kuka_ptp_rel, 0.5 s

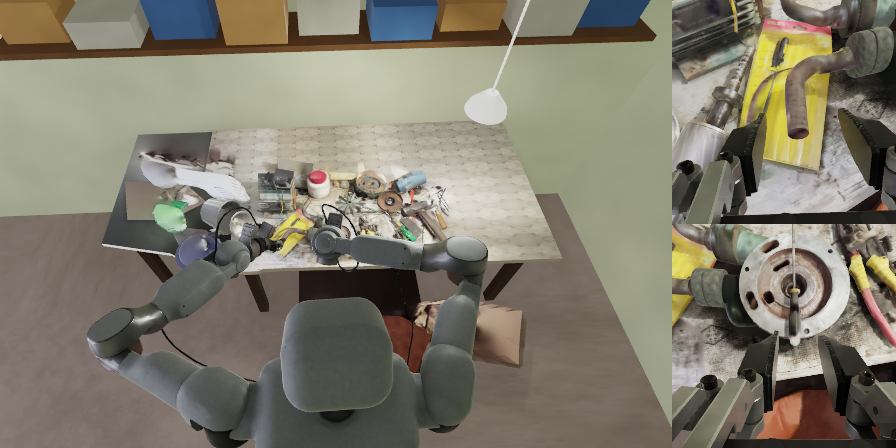R joints 22 66 -63 97 139 -1 83, 580 -30 150, 52 -11 -85, -20 -98 0, 29. L joints -5 -33 53 -97 -85 30 -13, 627 177 105, 62 -33 -71, -47 -88 0, 46. Camera -139 8 1294, 57 -3 -82, -5 -100 0

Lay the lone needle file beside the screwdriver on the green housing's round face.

END
